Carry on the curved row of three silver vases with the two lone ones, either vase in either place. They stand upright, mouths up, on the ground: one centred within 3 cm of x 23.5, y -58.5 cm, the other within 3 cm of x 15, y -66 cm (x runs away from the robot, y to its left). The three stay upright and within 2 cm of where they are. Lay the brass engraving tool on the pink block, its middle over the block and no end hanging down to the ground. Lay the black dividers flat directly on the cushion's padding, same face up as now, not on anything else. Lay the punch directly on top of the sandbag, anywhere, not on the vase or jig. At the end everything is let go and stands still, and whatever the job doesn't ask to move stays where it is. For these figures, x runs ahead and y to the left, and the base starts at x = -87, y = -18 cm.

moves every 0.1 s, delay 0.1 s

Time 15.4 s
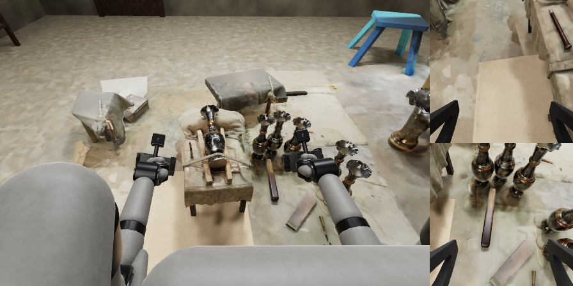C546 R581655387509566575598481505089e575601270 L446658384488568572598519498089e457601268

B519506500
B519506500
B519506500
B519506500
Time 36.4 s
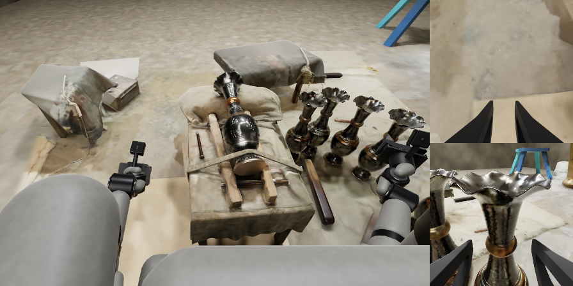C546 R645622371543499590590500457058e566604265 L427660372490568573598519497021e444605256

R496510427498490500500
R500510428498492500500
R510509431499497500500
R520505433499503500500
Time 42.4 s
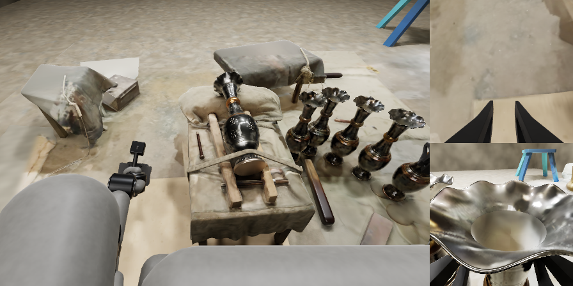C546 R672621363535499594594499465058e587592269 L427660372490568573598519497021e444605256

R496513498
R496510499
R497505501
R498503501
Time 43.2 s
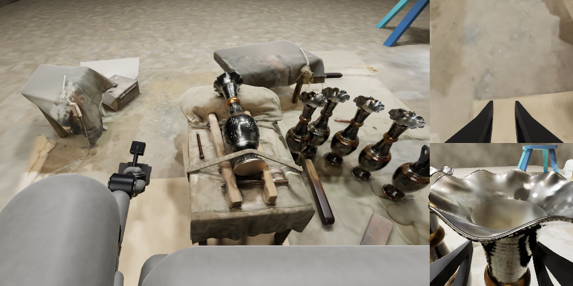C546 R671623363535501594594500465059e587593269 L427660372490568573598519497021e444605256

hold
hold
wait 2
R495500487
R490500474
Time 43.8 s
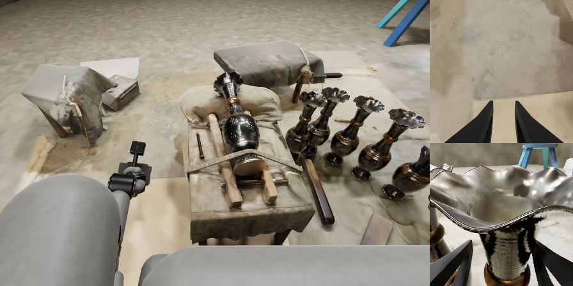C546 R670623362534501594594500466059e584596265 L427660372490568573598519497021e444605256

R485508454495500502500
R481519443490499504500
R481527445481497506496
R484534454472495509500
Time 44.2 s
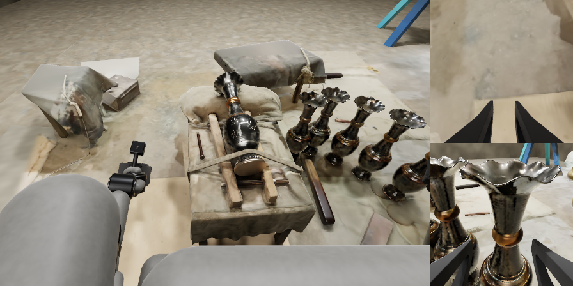C546 R665625346533511594594500466058e578604250 L427660372490568573598519497021e444605256

R485531460469493509494
R488524462470493507500
R489524462470493506494
R488528461469493506500
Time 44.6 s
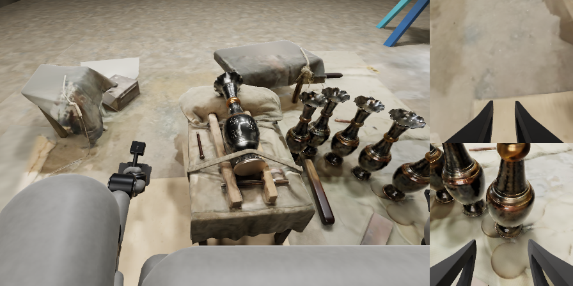C546 R658639329522553582596501474050e579604234 L427660372490568573598519497021e444605256

R489527461468493505494
R488525463468493504500
R486525464469492504494
R488526462468492504500
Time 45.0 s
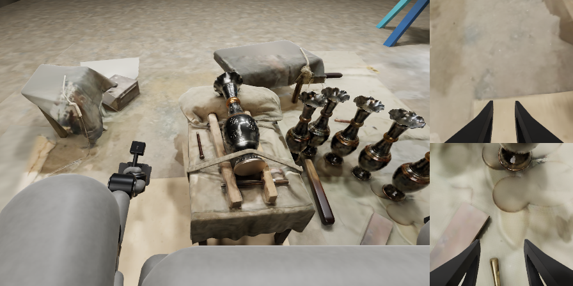C546 R653651313510585552598500481042e590597227 L427660372490568573598519497021e444605256

R490525462469493503495
R491523465470493503500
R495518471476495502500
R497512479482496500500
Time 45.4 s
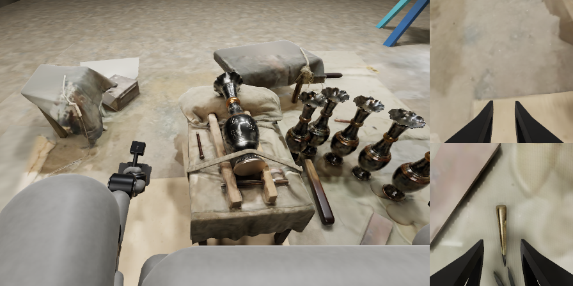C546 R646664296500600508600501491036e601588229 L427660372490568573598519497021e444605256

R501503493491498499500
R504497502
R504497503
R502497502
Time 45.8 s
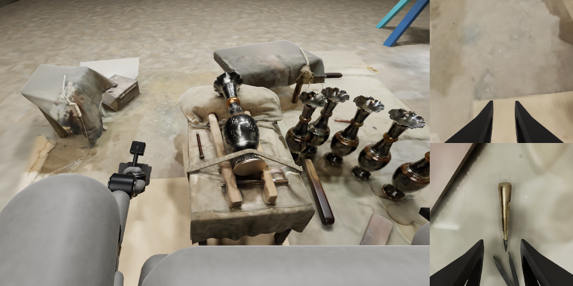C546 R646665293500600500600500493036e604585231 L427660372490568573598519497021e444605256

R502498502
R502498502
R502498502
R502499502
R501499502
hold
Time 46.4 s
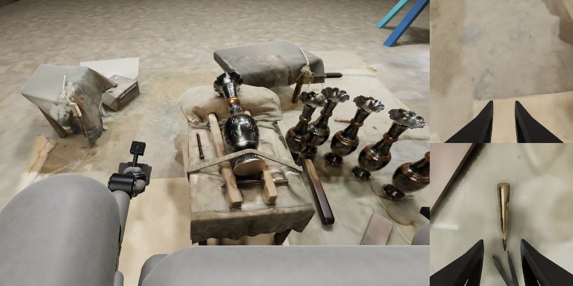C546 R646665294501600500600499493036e605584232 L427660372490568573598519497021e444605256

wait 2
R501509502495499501500
R501517503490499501500
R502524505486499501500
R506525508486499500500
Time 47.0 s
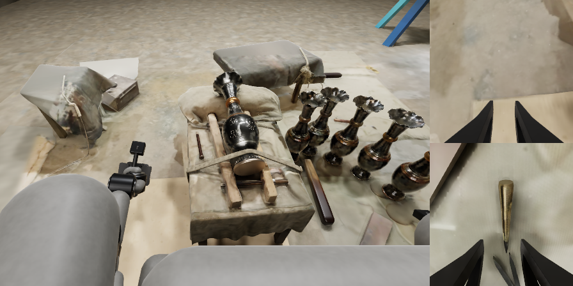C546 R651671293498599489600501494036e612584238 L431661370489568573598519497021e450605254

R507522509493499499500
R502520511
R497517504
R496514497
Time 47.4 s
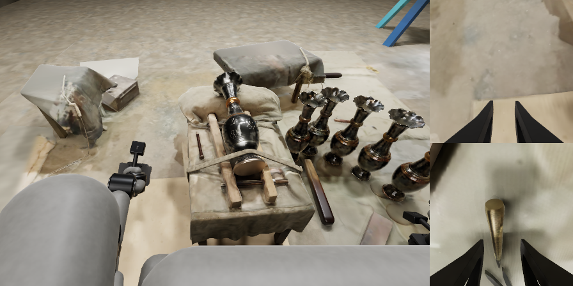C546 R654679295499598481600500495036e611583253 L431661370489568573598519497021e450605254

R496510498
R499507500
R498505501500499500464
R498504500500499500464
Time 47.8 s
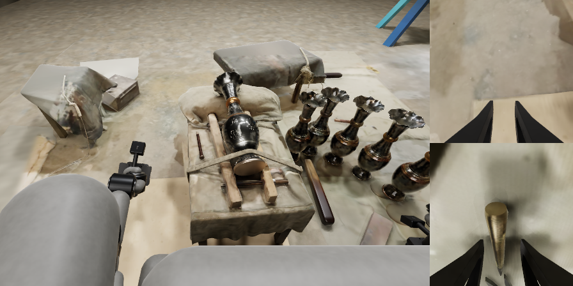C546 R653682293498598480600500495029e610584253 L431661370489568573598519497021e450605254

R497503501500500500479
R498503501500500500488
R498503500500500500488
R498503500500499500488
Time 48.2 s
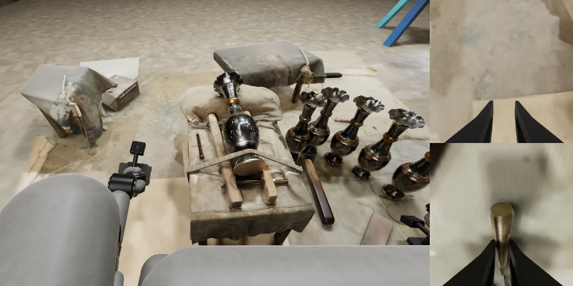C546 R653682294499598480600500494013e610584253 L431661370489568573598519497021e450605254

R498491500
R498479500
R501469498
R509466495
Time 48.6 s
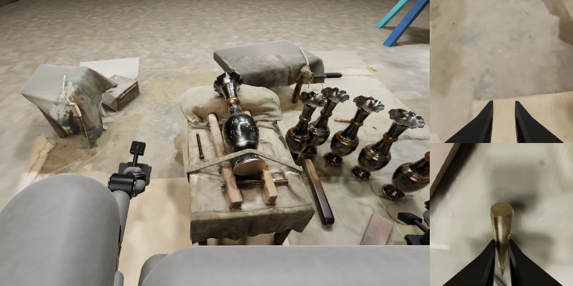C546 R652676295499598481600500496013e612583250 L431661370489568573598519497021e450605254

R505480495
R501495495
R499501496
R498501496
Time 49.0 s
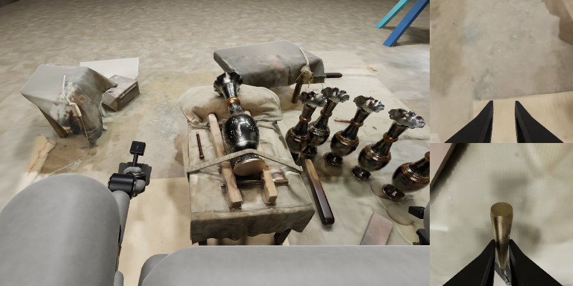C546 R654670295501598481600499497013e615579247 L431661370489568573598519497021e450605254

R499500497
R499501497
R500501498
hold
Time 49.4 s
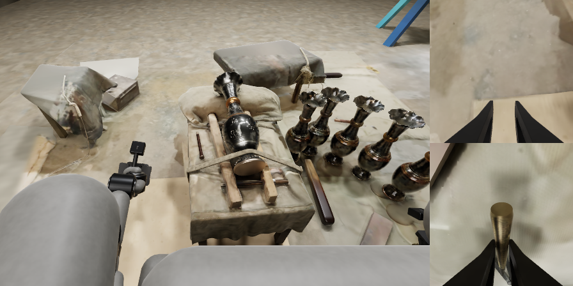C546 R653671294500598480600500496013e614580248 L431661370489568573598519497021e450605254

hold
R494499507500506500490
R488499513500511500490
R477500527501517500490
R470500536502521500490
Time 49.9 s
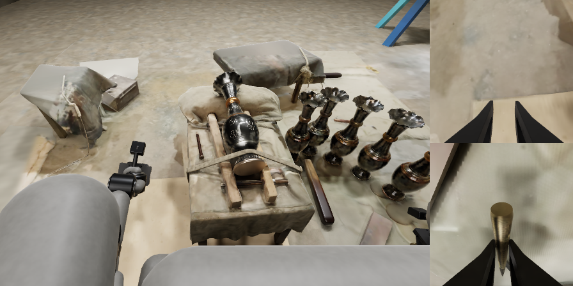C546 R650671295496598479599500484013e612581251 L432661370489568573598519497021e450605254

R466499541502523500490
R465499542502524500490
R472501534501520500490
R477505529501517500490
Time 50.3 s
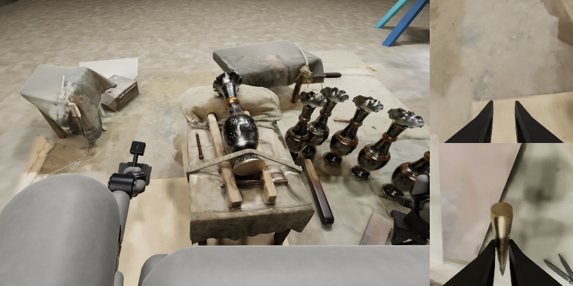C546 R639671307491598482589499455013e604586264 L431661370489568573598519497021e450605254

R481511520501509501490
R488514512501504501490
R499514505
R502512505
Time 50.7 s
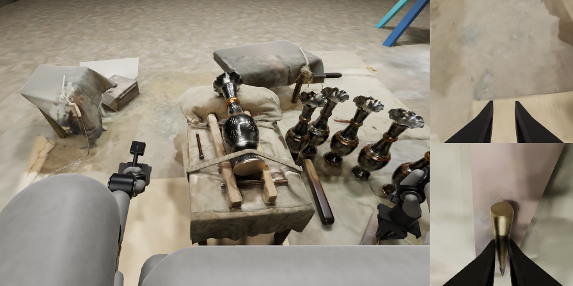C546 R633676313487598483582501443013e598586273 L431661370489568573598519497021e450605254

R501506506501499499519
R502501506502499499519
R502501505502499499516
R501501502
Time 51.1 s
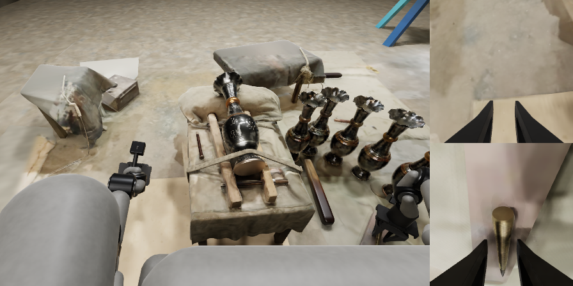C546 R633677314488598484582501443030e599583276 L431661370489568573598519497021e450605254

R501502500
R501501501
hold
hold
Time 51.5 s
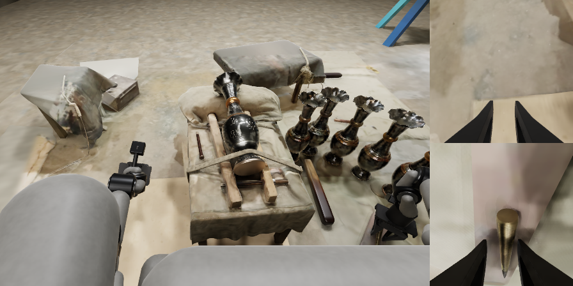C546 R633678314488598484583501444030e600584275 L431661370489568573598519497021e450605254

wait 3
R501487498
R502473497499499500500
R513477475496489506500
R524489453493480512500
R539494431495477508507
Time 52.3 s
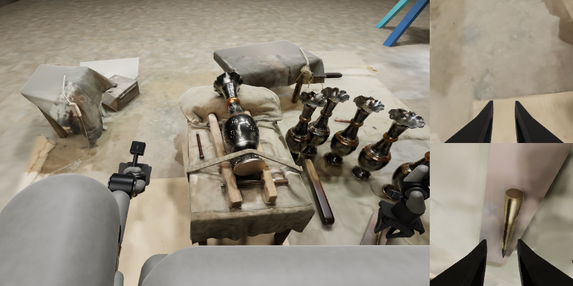C546 R631673306479595477590509458030e607579266 L431661370489568573598519497021e450605254

R549488430500475501507e546450452
R542488434505477496510
R519496444503486496506
R514496448504486494500
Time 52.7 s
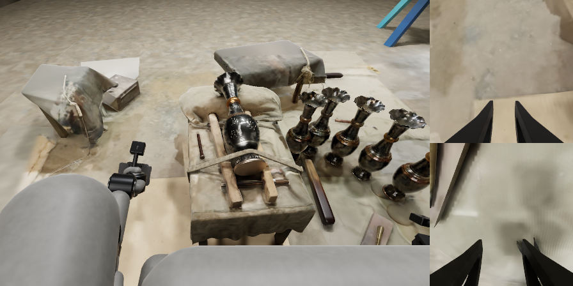C546 R640668286485597479598511482040e616560254 L427660372490568573598519496021e444605256

R512494461506488495500
R521488444508484493505
R523487438514479493505
R519486443511482495506
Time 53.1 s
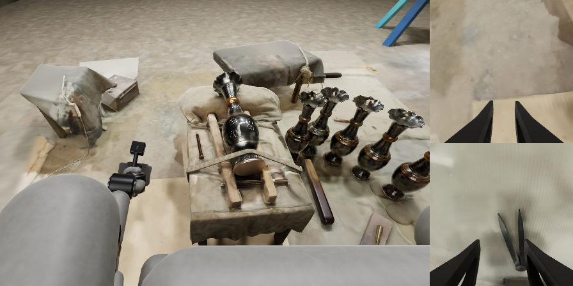C546 R649668264496600493599505510046e624540253 L431661370489568573598519497021e450605254

R515490462509486496500
R509495489506492498500
R506497496501497498500
R503499501
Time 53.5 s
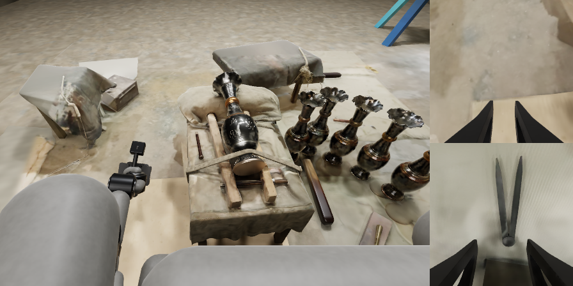C546 R652665254498600501598502522049e623534254 L431661370489568573598519497021e450605254

R502500501
R503500501
R503500501
hold
hold
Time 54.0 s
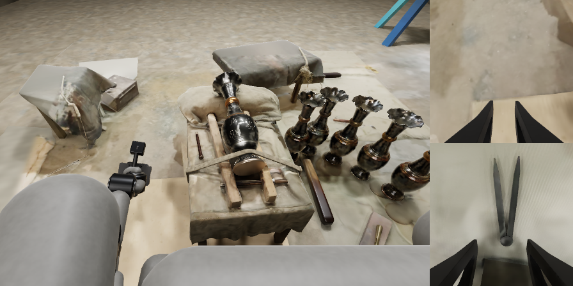C546 R652665254499600501597501522049e623535254 L431661370489568573598519497021e450605254

hold
R502511501
R504521501
R501532499
R496538494
R495535494
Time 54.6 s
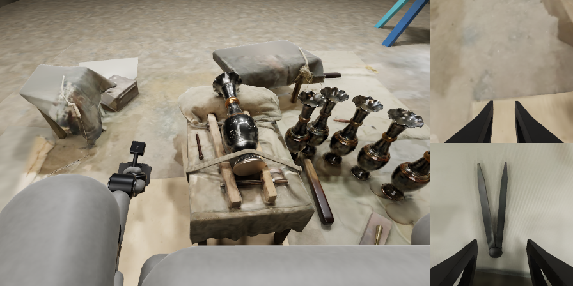C546 R656672256502600501597498523049e624541252 L431661370489568573598519497021e450605254

R494530495
R494520495
R494513496
R495508496
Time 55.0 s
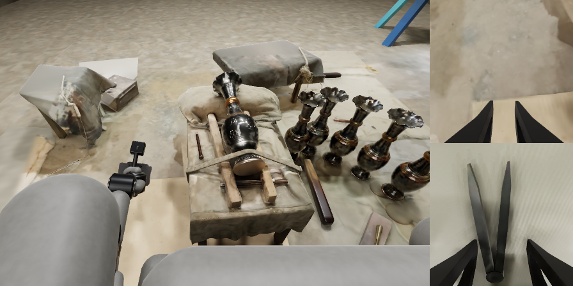C546 R656681255501600501597499523049e624551248 L431661370489568573598519497021e450605254

R497507498
R497505497500500501460
R496504497500500502460
R496503498500500502465
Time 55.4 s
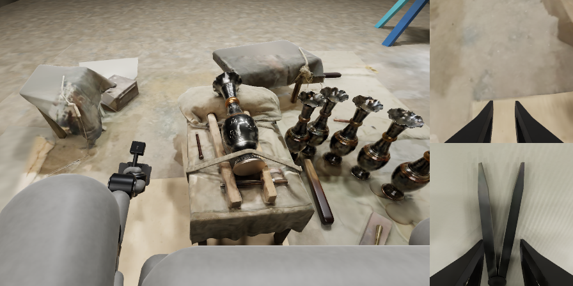C546 R656683255501600501597499523018e624552247 L431661370489568573598519497021e450605254

R497503497500500501483
R497503498500500501483
R497503498500500501483
R497491498
R497479498
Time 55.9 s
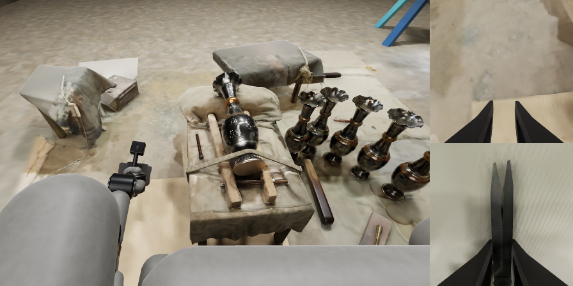C546 R655683255501600501597499523018e624551248 L431661370489568573598519497021e450605254

R500469500
R507465510
R509476512502500498490
R507489508
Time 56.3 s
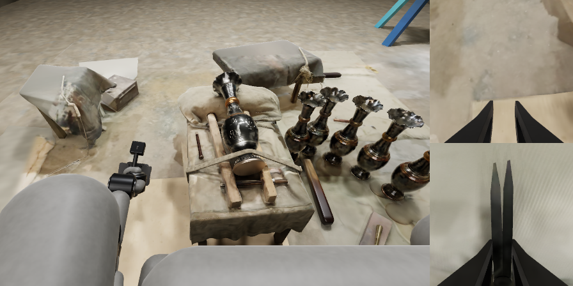C546 R654673253499600500597501523018e624543251 L431661370489568573598519497021e450605254

R501498502
hold
hold
R500499503
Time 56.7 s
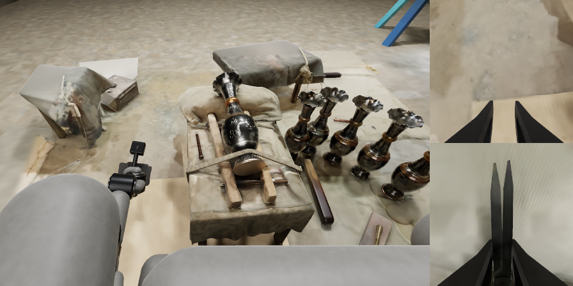C546 R655672254499600500597501523018e624541252 L431661370489568573598519497021e450605254

R500500503
R500500502
hold
hold
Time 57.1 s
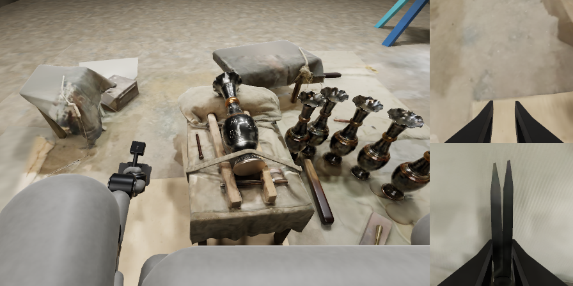C546 R655672254499600500597501523018e624541252 L431661370489568573598519497021e450605254

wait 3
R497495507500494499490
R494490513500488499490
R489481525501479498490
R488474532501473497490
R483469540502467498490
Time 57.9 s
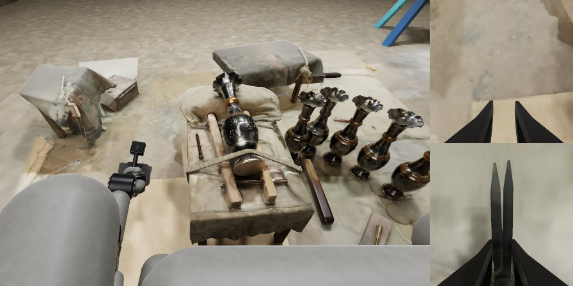C546 R650667260500600501591499542016e623535255 L431661370489568573598519497021e450605254

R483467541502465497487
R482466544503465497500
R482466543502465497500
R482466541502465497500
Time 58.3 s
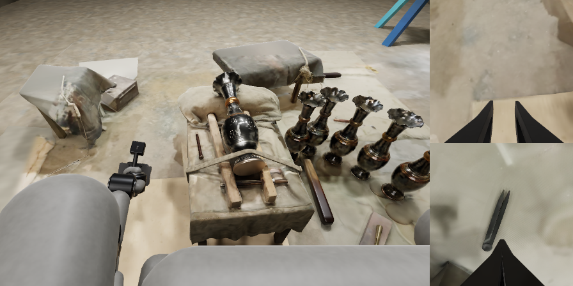C546 R641655276502600504561496579000e619523261 L431661370489568573598519497021e450605254

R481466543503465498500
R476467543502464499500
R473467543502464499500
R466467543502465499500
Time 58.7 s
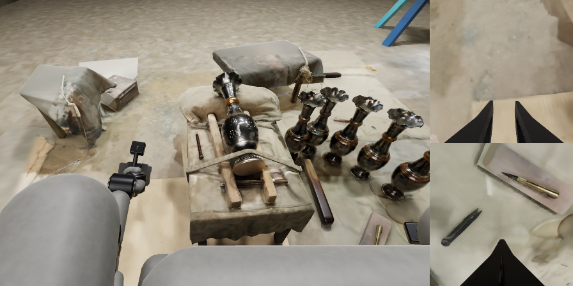C546 R632641294500600510515490598000e614511266 L431661370489568573598519497021e450605254

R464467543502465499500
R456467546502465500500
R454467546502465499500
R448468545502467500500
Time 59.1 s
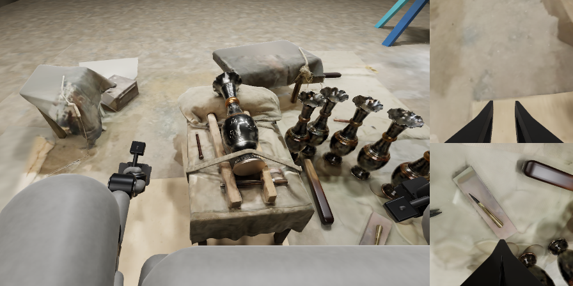C546 R615628313494599513466486593000e609503268 L431661370489568573598519497021e450605254

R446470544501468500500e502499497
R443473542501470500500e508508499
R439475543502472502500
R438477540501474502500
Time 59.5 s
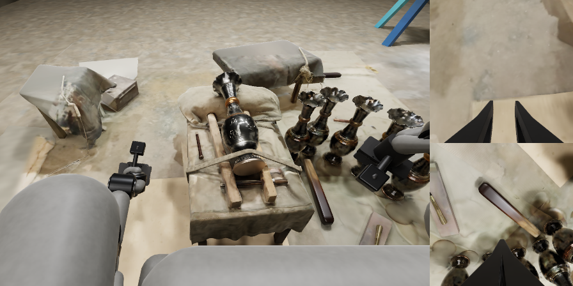C546 R591614332489599512428484568000e608502269 L431661370489568573598519497021e450605254

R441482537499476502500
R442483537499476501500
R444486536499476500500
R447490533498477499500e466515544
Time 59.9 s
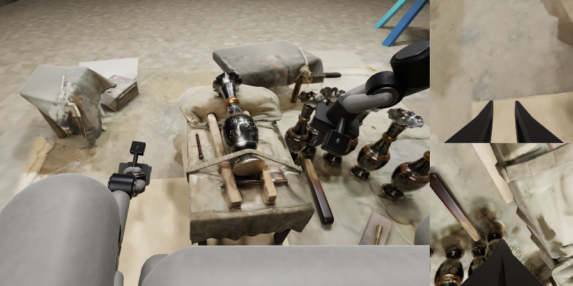C546 R565602349481598509409479537000e605508279 L431661370489568573598519497021e450605254

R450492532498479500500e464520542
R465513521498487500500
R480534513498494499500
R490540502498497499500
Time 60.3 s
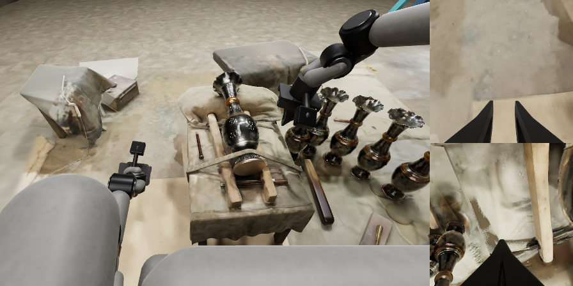C546 R547600361479598504403479514000e593514293 L431661370489568573598519497021e450605254

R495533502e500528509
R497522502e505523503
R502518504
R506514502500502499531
